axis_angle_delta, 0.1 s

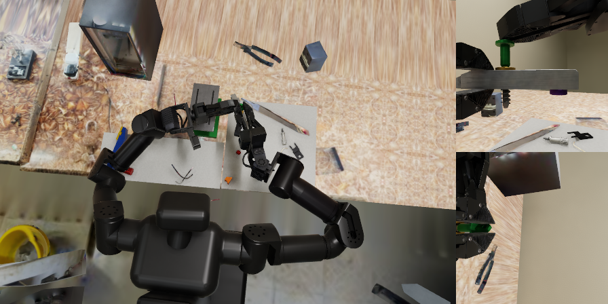R 488 -133 275, 92 34 -20, 33 -94 -7, 13. L 521 -107 205, 39 -92 -5, 0 5 -100, 26. Camera -20 -146 1445, 28 3 -96, 13 -99 0

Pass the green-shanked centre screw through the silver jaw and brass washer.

right position: -0.1 0.0 -0.6; rotation: -0.31 0.95 0.00 0.8; gripper: 0.0
left position: 0.0 0.0 -0.2; rotation: 0.81 0.07 -0.59 0.1; gripper: 0.0
